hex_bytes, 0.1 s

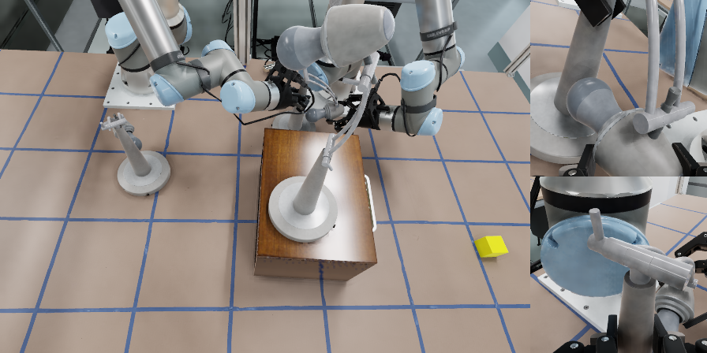R 163 655 674, 65 50 57, 65 0 -76, 30. L 279 730 679, -68 51 54, 40 -36 84, 68. Camera 825, 6 87 50, 100 -7 0

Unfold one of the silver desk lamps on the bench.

806806801800800800FFF80782C7C57FD7D57C7AE2
